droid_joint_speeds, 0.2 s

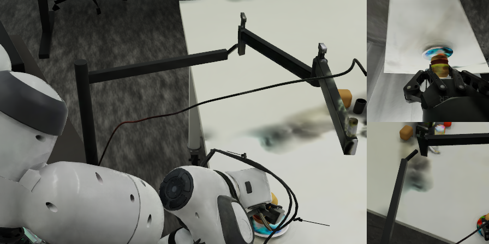R joints -3 74 51 -110 -145 188 55, 556 -208 859, 75 25 -61, -30 95 3, 50. Camera 7 -872 1614, 39 74 -55, 88 -47 0

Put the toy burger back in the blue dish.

[0.02, 0.03, -0.03, 0.04, 0.00, 0.01, -0.03, 0.89]
